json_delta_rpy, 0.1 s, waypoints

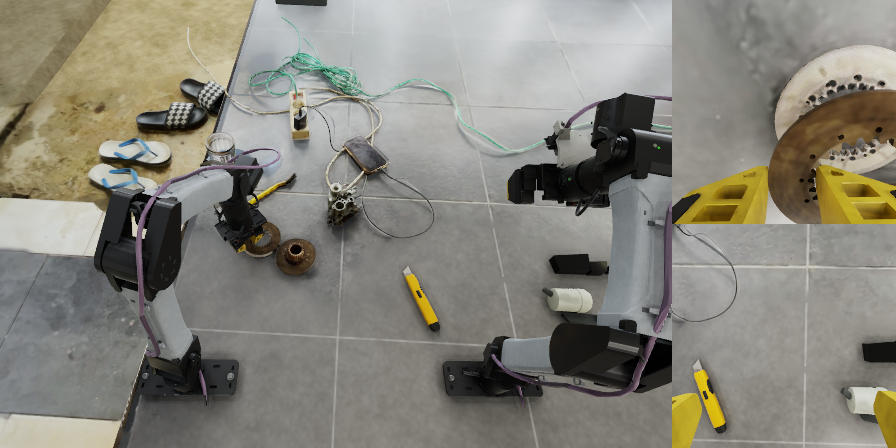R 272 -367 311, 45 0 -89, -1 -100 -1, 94. L 306 231 48, -4 0 -100, 64 -76 -3, 25. Camera -146 23 861, 53 -1 -85, 0 -100 2

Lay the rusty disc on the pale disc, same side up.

{"right": {"position": {"x": 0.0, "y": 0.0, "z": 0.1}}, "left": {"position": {"x": 8.7, "y": 7.3, "z": -2.8}, "rotation": {"roll": -0.2, "pitch": -1.5, "yaw": -0.6}, "grip": 0.00}}
